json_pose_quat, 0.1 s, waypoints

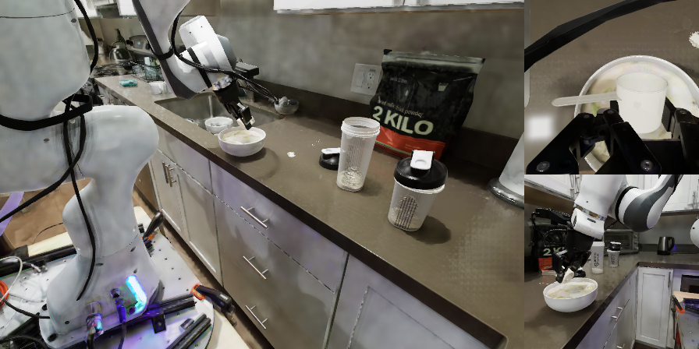R 495 211 102, 47 2 -88, -6 -100 -5, 45. Camera -23 -491 408, 56 66 -50, 76 -65 0
{"arm": {"position": [0.495, 0.211, 0.102], "rotation": [0.017, -0.970, 0.036, -0.241], "gripper": 0.045}}

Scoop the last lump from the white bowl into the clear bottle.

{"arm": {"position": [0.490, 0.204, 0.096], "rotation": [0.001, -0.971, 0.034, -0.238], "gripper": 0.005}}
